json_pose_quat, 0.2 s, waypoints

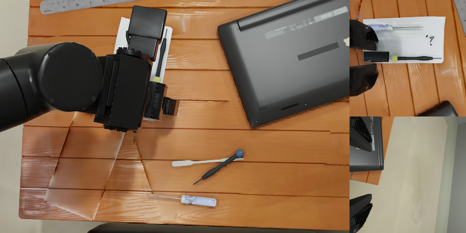R 493 -345 183, 81 20 -56, 25 -97 3, 82. L 385 104 16, 6 -1 -100, -17 -99 0, 29. Camera 284 -1 836, 10 7 -99, 2 -100 -7
{"right": {"position": [0.493, -0.345, 0.183], "rotation": [0.048, -0.874, -0.120, -0.469], "gripper": 0.082}, "left": {"position": [0.385, 0.104, 0.016], "rotation": [0.003, 0.996, -0.085, 0.028], "gripper": 0.029}}

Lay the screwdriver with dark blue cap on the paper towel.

{"left": {"position": [0.385, 0.105, 0.028], "rotation": [0.003, 0.996, -0.085, 0.029], "gripper": 0.038}}
